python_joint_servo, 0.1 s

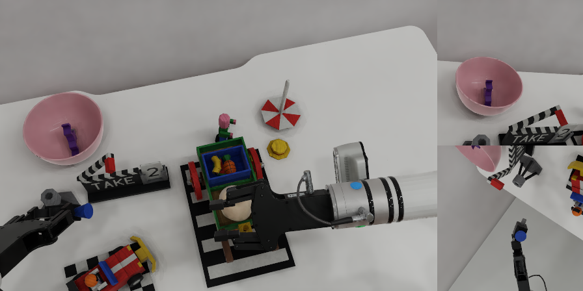R joints 11 102 -115 -75 127 60 36, 287 17 246, 16 98 -13, -78 5 -62, 36. L joints 10 -78 105 110 -69 -35 -2, 370 249 198, 65 -40 -65, -25 -91 32, 50. Camera 111 68 804, 45 -11 -89, -25 -97 0
right.servo_j([0.187, 1.780, -2.002, -1.317, 2.211, 1.048, 0.634])
right.gripper.move(0.036)
left.servo_j([0.166, -1.368, 1.828, 1.917, -1.200, -0.614, -0.043])
left.gripper.move(0.050)

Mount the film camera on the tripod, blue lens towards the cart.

left.servo_j([-0.022, -1.397, 1.831, 1.854, -0.973, -0.793, -0.243])
left.gripper.move(0.010)
